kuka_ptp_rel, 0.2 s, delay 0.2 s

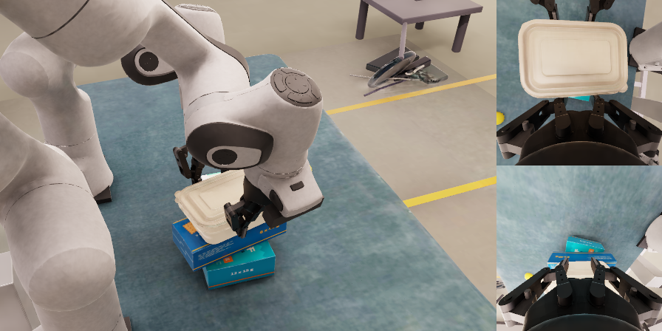R joints 11 -27 0 -169 26 139 22, 300 -145 154, -6 28 -96, -97 -25 -1, 48. L joints -26 -21 -20 -167 -41 152 23, 256 -7 144, -2 -27 -96, -97 -22 8, 48. Camera 91 -769 783, 24 76 -61, 96 -29 1

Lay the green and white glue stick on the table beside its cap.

R: PTP_REL {A1 -1.08, A2 -1.45, A3 1.88, A4 5.02, A5 -2.72, A6 -5.43, A7 4.83}
R: GRIP(48.9)
L: PTP_REL {A1 5.63, A2 -0.74, A3 -3.61, A4 -0.19, A5 5.05, A6 -0.67, A7 -14.58}
L: GRIP(56.0)
